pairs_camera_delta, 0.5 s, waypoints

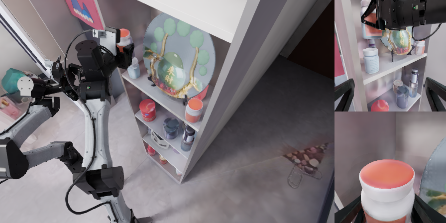R -159 -247 605, 33 -77 55, 94 29 -16, 58. L -317 -130 651, 98 -20 -2, 16 83 -53, 98. Camera 921, 0 -53 -85

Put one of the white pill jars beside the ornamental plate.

R: position x=+4 y=+2 z=+32 rotation rx=-1.8 ry=+0.3 rz=+0.4 grip=-12 | L: position x=+0 y=+0 z=+0 rotation rx=-0.1 ry=+0.0 rz=+0.0
